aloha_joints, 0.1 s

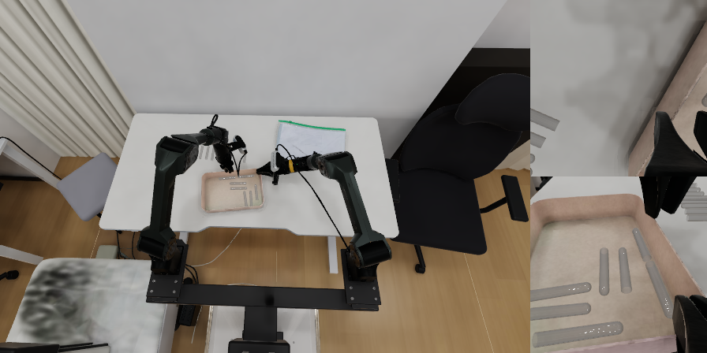R joints 17 162 -97 -84 -65 29, 392 35 54, -2 94 -35, 100 1 -1, 4. L joints -19 134 -87 0 45 41, 399 177 69, -5 -1 -100, -85 -52 4, 20. Camera -187 -24 1106, 47 3 -88, 4 -100 -1
[-0.324, 2.344, -1.514, 0.006, 0.789, 0.714, 0.20, 0.302, 2.834, -1.688, -1.474, -1.136, 0.500, 0.04]

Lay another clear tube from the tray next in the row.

[-0.394, 2.312, -1.442, 0.010, 0.735, 0.851, 0.19, 0.304, 2.836, -1.679, -1.480, -1.111, 0.501, 0.03]
